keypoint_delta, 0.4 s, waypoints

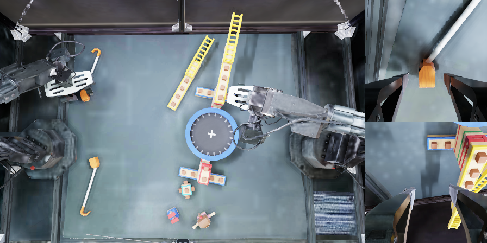R 188 682 152, 7 96 27, -98 1 21, 44. L -355 825 187, 0 100 -6, 95 2 30, 48. Camera 853, -1 99 11, 100 1 0

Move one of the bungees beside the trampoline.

R500500500505500499496501501 L500511499506499503498500499
